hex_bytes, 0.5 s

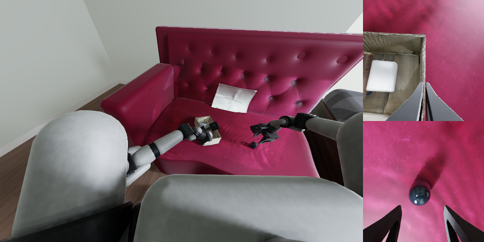R 479 561 383, -18 98 -1, -6 0 100, 50. L 180 567 387, 69 71 16, 22 0 -98, 3. Base. Camera 643, 0 72 69, 100 0 0

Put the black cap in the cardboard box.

7D97F77ED7FB7F58096D8800800800800800800FFF800800800
